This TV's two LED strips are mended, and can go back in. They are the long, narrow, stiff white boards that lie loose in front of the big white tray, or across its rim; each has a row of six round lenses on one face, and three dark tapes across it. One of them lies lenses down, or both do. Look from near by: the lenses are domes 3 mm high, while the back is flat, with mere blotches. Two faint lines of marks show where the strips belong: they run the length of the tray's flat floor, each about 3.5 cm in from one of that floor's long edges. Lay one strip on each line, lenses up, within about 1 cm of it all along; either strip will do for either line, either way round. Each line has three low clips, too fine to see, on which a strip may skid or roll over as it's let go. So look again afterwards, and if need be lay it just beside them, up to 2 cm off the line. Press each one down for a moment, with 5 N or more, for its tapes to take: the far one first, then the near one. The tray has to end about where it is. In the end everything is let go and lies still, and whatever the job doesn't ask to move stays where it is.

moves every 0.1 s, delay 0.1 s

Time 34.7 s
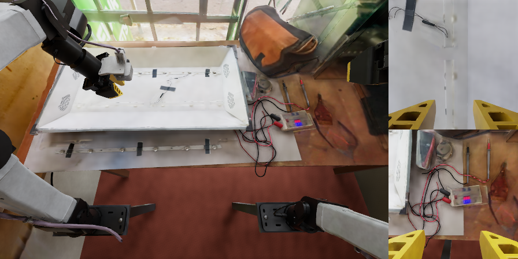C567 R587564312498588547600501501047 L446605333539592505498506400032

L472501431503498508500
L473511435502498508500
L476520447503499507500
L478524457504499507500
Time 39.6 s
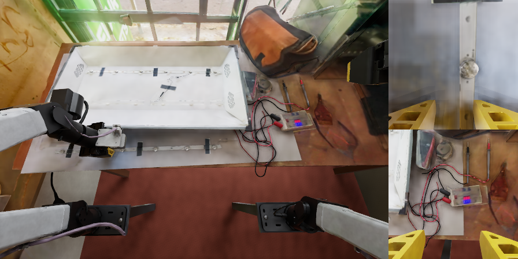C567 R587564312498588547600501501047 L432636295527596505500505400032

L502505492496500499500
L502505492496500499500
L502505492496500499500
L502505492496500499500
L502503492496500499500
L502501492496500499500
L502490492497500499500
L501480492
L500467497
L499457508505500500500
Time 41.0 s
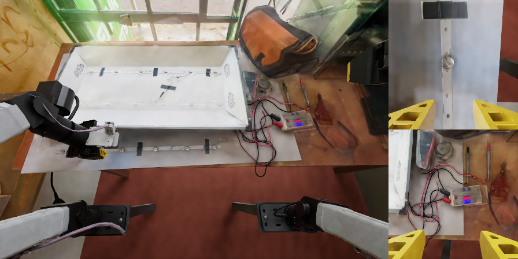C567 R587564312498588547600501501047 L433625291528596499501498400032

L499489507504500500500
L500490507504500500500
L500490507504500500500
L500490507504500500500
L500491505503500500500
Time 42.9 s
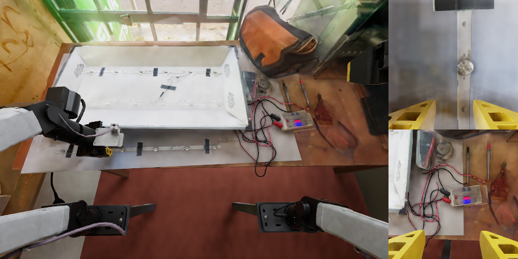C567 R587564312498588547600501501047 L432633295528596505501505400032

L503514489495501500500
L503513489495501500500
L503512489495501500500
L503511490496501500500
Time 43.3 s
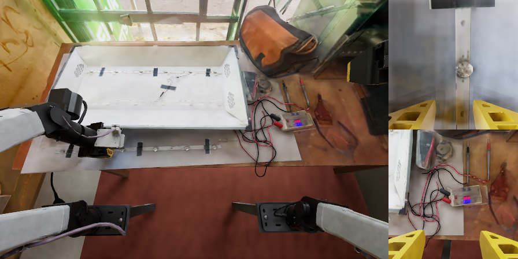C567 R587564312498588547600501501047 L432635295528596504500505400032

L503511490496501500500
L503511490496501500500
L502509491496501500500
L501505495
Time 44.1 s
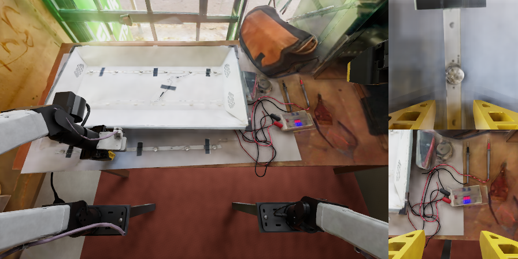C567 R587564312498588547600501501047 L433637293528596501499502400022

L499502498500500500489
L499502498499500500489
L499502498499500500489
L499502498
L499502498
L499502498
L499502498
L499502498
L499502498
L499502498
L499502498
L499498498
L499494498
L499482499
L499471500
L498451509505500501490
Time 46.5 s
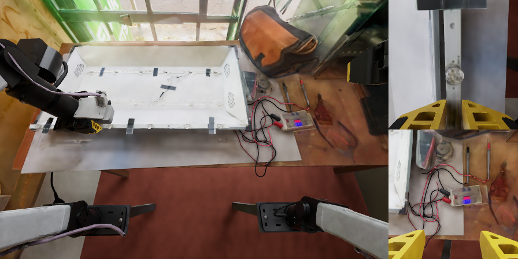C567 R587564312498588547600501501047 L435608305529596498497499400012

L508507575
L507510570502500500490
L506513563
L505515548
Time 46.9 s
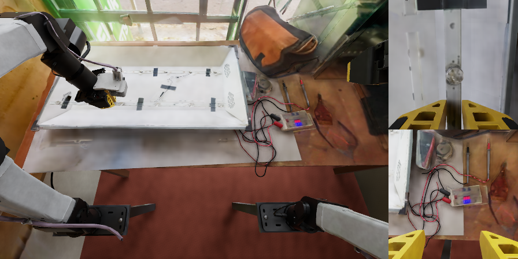C567 R587564312498588547600501501047 L437614327528596495495496400012

L504517537503499500490
L502516522
L501515514503499500490
L500510507
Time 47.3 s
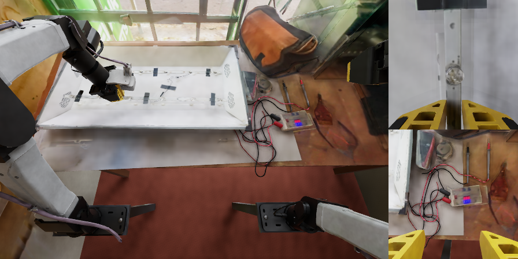C567 R587564312498588547600501501047 L439622338528596496494498400012

L500510500
L500507498
L500503500
hold
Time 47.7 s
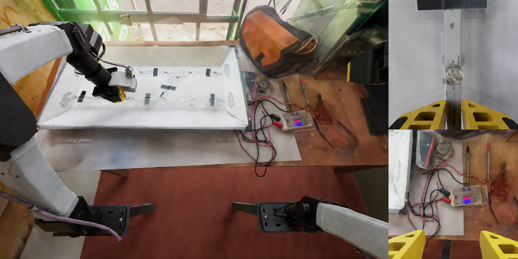C567 R587564312498588547600501501047 L439625338528596498494499400012

hold
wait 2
L500501501
L500503501
L500507501502500499490
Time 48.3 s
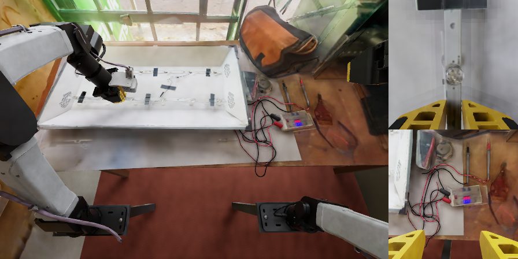C567 R587564312498588547600501501047 L439626338528596498495499400012

L500511499
L500512497501500499490
L500511498
L500508498
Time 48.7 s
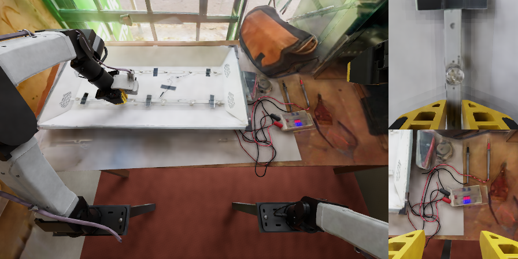C567 R587564312498588547600501501047 L439630339528596500495501400012

L500505498501499499490
L501503498
L500501497
L499498498
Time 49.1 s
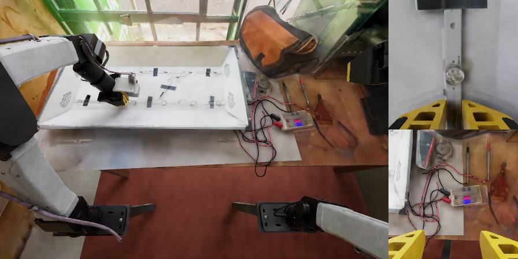C567 R587564312498588547600501501047 L439632339529596501495502400012

L500498498
L500498498
L499498498
L500498498
L500498498
L500498498
L500499498
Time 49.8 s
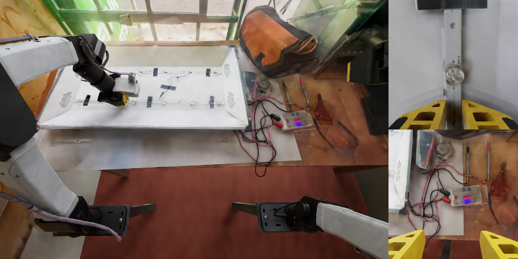C567 R587564312498588547600501501047 L439632339529596501495503400012

L500499499
L499499499
L499499500500500500521
L500498500500500500521
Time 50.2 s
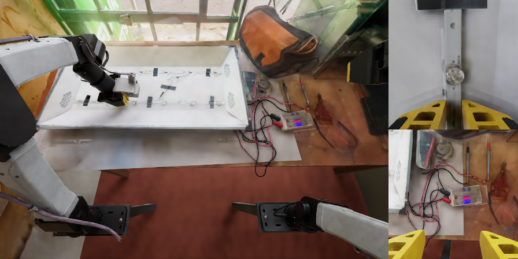C567 R587564312498588547600501501047 L439632339529596501496503400012

L500498501500500500515
L499498501
L499495502
L500492503
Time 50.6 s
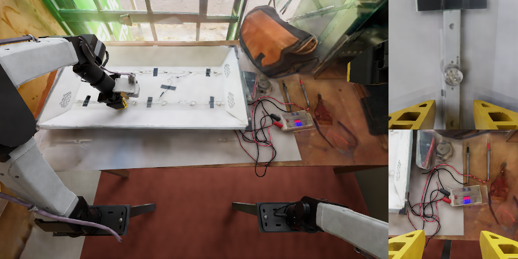C567 R587564312499588547600501501047 L439632338529596501496502400031

L500487505
L500483508503501500500
L499481511505501500500
L500482512505501500500
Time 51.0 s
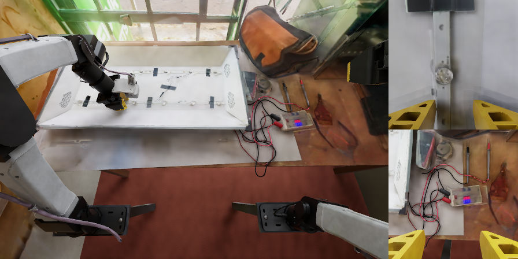C567 R587564312499588547600501501047 L439631336529596497496498400031

L500484512505501500500
L500485512506501500500
L500487511506501500500
L500487510505501500500
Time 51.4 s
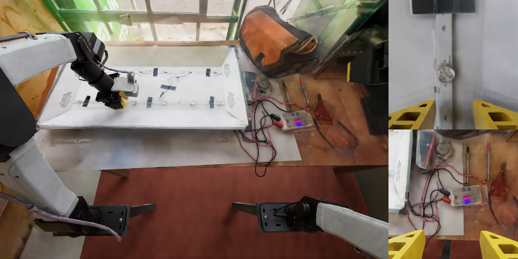C567 R587564312499588547600501501047 L439630337529596498496499400031

L500487510505501500500
L500488510505501500500
L500492506504501500500
L500496503
hold
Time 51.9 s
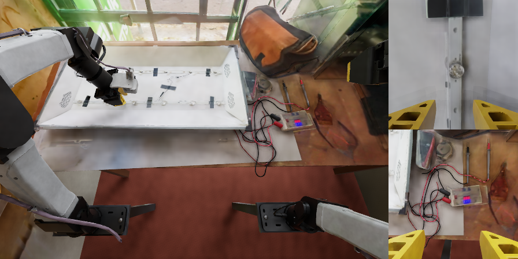C567 R587564312499588547600501501047 L439627339529596501496502400031

hold
hold
L500501500500500500468
L500501500500500500468
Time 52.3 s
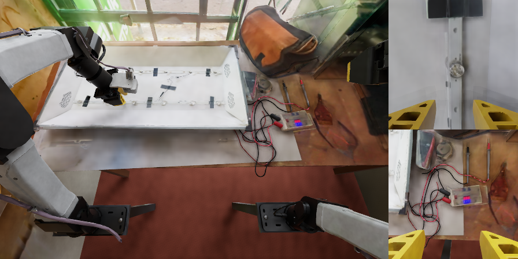C567 R587564312499588547600501501047 L439627339529596501496503400021

L500500500499500500490
hold
hold
L500503499
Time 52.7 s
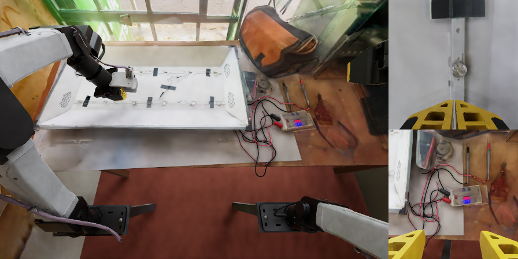C567 R587564312499588547600501501047 L439626339529596502496504400000

L500505498
L499506498
L498510498
L498514497
L497518496
L496522494
L496523492496499500500
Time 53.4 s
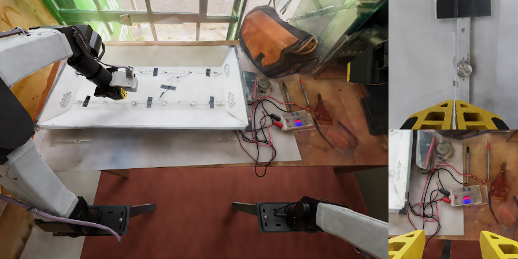C567 R587564312499588547600501501047 L439627341529596504495506400000

L496523491496498500500
L497520491495499500500
L497518491495499500500
L497516492495499500500
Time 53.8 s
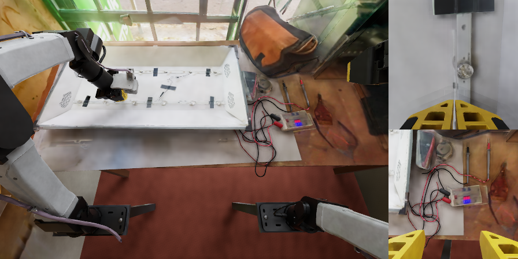C567 R587564312499588547600501501047 L439629341529595505495507400000

L497516492495499500500
L497516492495499500500
L497516492495499500500
L498515492495499500500
L499511495497499500500
L500505498
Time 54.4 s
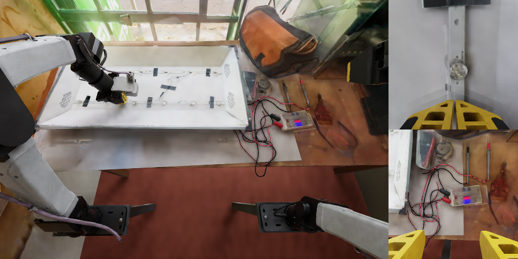C567 R587564312499588547600501501047 L438631339529596502496503400000

L500503498
L499507496498500501500
L498511493496500502500
L497515490494500503500
L495520487493500503500
L494525484491500504500
L493529480489500505500
L493529481489500505500
L493529481489500505500
L494529481489500505500
L494529481489500505500
L494528481490500505500
L494528481490500505500
L494528481489500504500
L494528481489500504500
L494528481489500505500
L494528482490500505500
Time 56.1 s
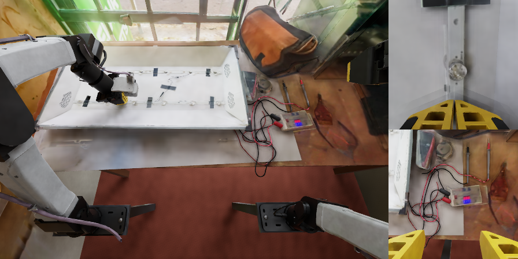C567 R587564312499588547600501501047 L438632339530595502496503400000

L494528482490500505500
L494528481489500505500
L498514490495500502500
L501500500500500500500
L500497499
L500494499
L498484496499497501500
L496474495500493502500
L492458491502485502500
L488443491505478503500
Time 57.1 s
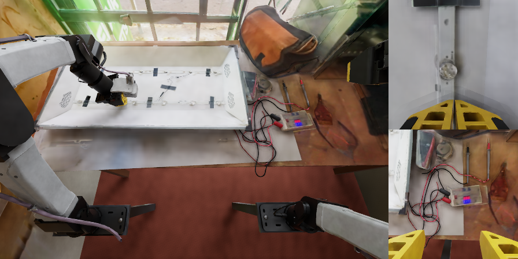C567 R587564312499588547600501501047 L438631337530595499499499400000

L483431485507469503540
L480429480507462503540
L478433474505457501540
L478435472505454500540
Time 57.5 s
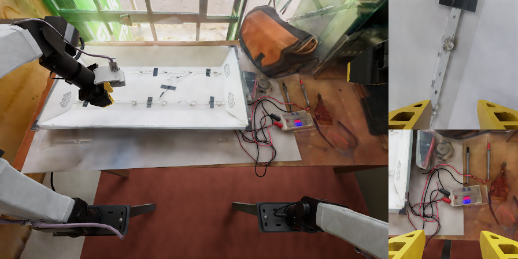C567 R587564312499588547600501501047 L433612332527595513528505404044

L477436471505452498540
L477437470505451497526
L477438470506451496510
L477437471507451495500
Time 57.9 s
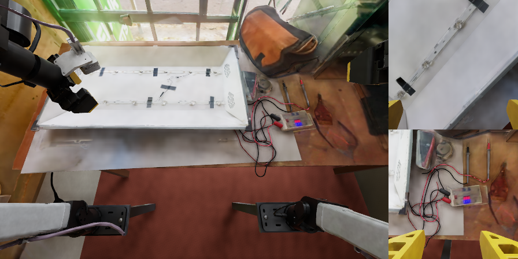C567 R587564312499588547600501501047 L426593322520594527567507426092

L477435474510452495500
L476431476512453495500
L479437478512458495500
L481444480511462495500
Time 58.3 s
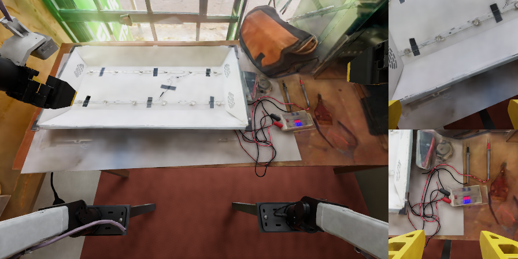C567 R587564312499588547600501501047 L420576313510592538593505464093

L485456484509470496500
L488464487508477497500
L492474491507485499500
L495480493506491501500
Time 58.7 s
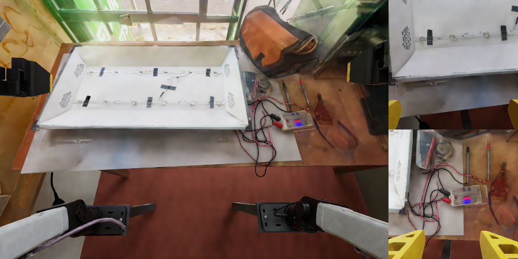C567 R587564312499588547600501501047 L416566310503589545600501492093

L496483494505494502500
L497484494505496502500
L497484494505496503500
L497484494505497503500
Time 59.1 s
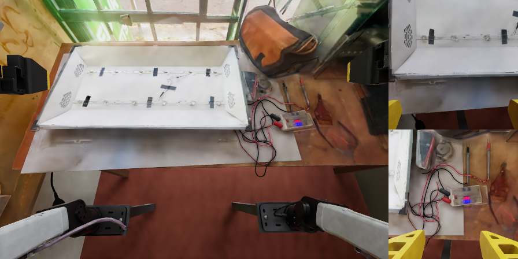C567 R587564312499588547600501501047 L415566309502589545600500496093

L498486495504498503500
L499491497502499502500
L499498499
hold
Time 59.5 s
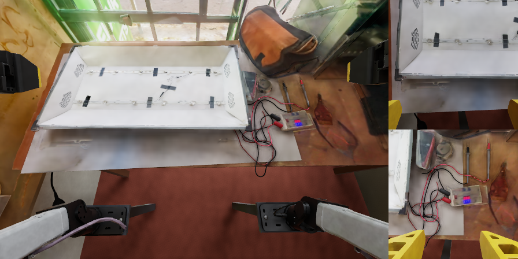C567 R587564312499588547600501501047 L415561308499587549600502499093

hold
hold
hold
hold
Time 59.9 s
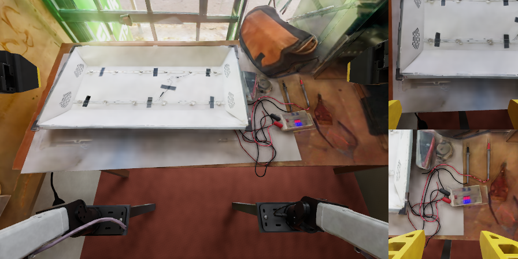C567 R587564312499588547600501501047 L414561308498587549600503499093

hold
hold
hold
hold
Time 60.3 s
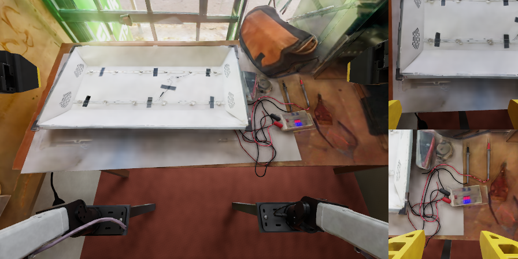C567 R587564312499588547600501501047 L414561308498587549600503499093

hold
hold
hold
hold
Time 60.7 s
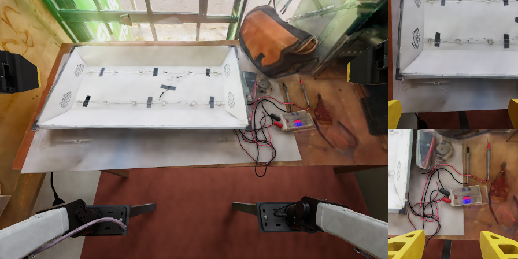C567 R587564312499588547600501501047 L414562308498587549600503499093

done
